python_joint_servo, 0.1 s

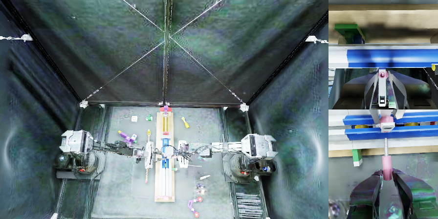R joints -7 1 29 2 42 -7, 34 -88 101, 0 26 -96, 100 1 0, 12. L joints 6 7 45 11 -22 173, 34 1 96, 1 -85 -52, 100 1 0, 16. Camera -208 17 1216, 45 -1 -89, 2 -100 2
right.servo_j([-0.114, 0.016, 0.503, 0.042, 0.728, -0.129])
right.gripper.move(0.012)
left.servo_j([0.105, 0.126, 0.778, 0.195, -0.383, 3.016])
left.gripper.move(0.016)

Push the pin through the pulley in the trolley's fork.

right.servo_j([-0.114, 0.014, 0.492, 0.045, 0.730, -0.132])
right.gripper.move(0.000)
left.servo_j([0.101, 0.124, 0.780, 0.193, -0.386, 3.022])
left.gripper.move(0.000)
